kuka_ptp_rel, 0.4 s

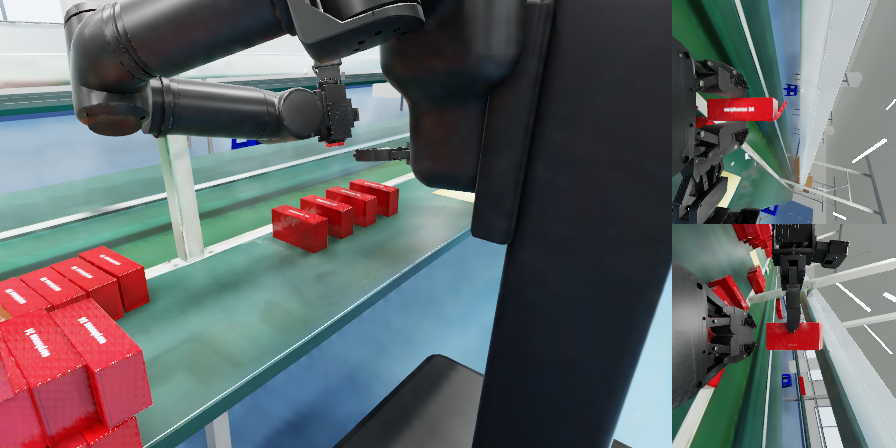R joints 103 -103 -27 -112 -45 -67 -18, 314 -194 147, 73 68 -3, 66 -72 -19, 0. L joints 107 146 71 -132 69 -10 53, 362 -152 227, 65 -73 -19, -72 -68 13, 40. Camera -286 584 375, 60 -70 -38, -76 -65 1

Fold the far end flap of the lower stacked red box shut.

R: PTP_REL {A1 -5.87, A2 24.15, A3 -8.16, A4 -15.80, A5 -8.17, A6 23.19, A7 22.27}
L: PTP_REL {A1 1.59, A2 0.18, A3 -1.28, A4 1.35, A5 -2.36, A6 -0.94, A7 -0.19}
L: GRIP(0.0)
